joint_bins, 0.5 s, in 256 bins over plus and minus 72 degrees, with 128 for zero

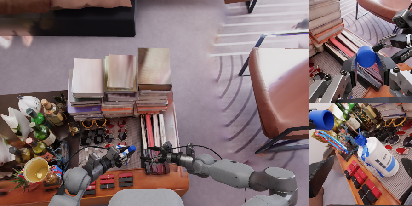R joints -17 40 -71 89 90 12 -31, 372 30 195, 23 94 -27, 66 -35 -66, 100. L joints 88 -55 -27 -127 -25 37 27, 364 89 275, 54 -63 -56, -67 -72 17, 28. Camera 40 -12 1480, 42 -1 -91, 0 -100 1

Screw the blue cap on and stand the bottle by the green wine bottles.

119 139 125 125 88 155 162 255 37 185 214 119 10 133 28 0
